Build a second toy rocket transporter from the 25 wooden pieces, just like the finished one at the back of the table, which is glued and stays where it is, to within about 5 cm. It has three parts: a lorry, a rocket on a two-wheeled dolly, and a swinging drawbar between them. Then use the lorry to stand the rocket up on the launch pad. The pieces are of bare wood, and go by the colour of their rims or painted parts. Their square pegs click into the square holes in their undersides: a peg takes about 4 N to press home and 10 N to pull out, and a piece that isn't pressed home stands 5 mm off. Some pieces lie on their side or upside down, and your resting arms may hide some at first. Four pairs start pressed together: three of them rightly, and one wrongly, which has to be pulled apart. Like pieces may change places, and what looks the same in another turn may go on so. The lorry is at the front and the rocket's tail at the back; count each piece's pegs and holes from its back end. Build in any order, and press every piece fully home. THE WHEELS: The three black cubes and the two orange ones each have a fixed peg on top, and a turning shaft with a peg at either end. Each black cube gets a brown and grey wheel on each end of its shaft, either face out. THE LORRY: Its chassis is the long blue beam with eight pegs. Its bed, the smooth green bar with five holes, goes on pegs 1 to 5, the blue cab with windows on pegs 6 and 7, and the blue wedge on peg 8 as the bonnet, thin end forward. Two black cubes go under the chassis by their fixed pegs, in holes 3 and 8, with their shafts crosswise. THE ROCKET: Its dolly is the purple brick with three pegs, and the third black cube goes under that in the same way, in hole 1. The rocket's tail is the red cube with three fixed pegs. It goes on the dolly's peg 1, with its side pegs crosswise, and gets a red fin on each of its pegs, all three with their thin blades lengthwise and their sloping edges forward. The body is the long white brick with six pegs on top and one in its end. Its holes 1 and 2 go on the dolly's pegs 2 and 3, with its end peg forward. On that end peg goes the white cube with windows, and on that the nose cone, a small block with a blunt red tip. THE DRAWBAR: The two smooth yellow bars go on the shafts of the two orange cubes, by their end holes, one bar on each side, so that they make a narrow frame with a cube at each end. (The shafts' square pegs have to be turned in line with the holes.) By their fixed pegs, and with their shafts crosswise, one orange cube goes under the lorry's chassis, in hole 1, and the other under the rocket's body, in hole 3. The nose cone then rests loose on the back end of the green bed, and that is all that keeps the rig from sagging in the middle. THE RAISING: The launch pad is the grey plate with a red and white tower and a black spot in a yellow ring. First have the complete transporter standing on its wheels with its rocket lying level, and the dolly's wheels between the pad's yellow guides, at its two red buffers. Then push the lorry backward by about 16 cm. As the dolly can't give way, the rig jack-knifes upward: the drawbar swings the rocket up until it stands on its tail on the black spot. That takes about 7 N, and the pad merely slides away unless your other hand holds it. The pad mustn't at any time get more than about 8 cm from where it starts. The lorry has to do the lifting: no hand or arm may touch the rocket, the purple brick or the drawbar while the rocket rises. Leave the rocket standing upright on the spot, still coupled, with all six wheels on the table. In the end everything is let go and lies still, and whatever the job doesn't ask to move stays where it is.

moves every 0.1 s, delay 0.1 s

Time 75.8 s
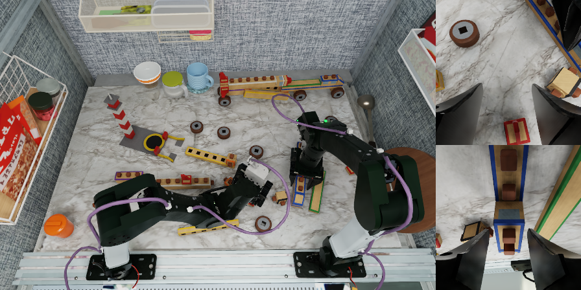C558 R565706340500600500598500478049 L531699342558535574579501438061

R500491500
R500481499
R508473498500502500500
R515471496500503500500
R527483492498505500500
R534495489497507500500
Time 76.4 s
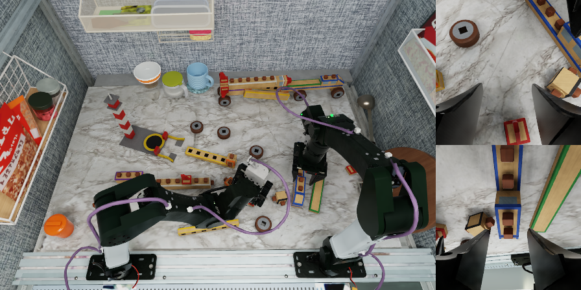C558 R567698341499600503597502476049 L531699342558535574579501438061

R533504489496506500500
R523506490497503500500
R517510489497501500500
R514512488497501500500
R514513489497502500500
